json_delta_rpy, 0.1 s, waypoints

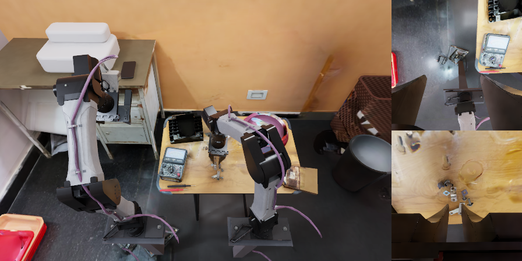R 264 -77 39, 3 1 -100, -10 -100 -1, 20. L 273 269 312, 48 -1 -88, -3 -100 -1, 87. Camera -178 -24 905, 57 4 -82, 2 -100 -3

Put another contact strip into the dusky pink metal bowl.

{"right": {"position": {"x": -1.5, "y": 1.8, "z": 2.0}, "rotation": {"roll": 1.0, "pitch": 0.0, "yaw": 0.2}, "grip": 0.22}, "left": {"position": {"x": 0.1, "y": 0.0, "z": 0.1}, "rotation": {"roll": 0.0, "pitch": -0.1, "yaw": 0.0}}}
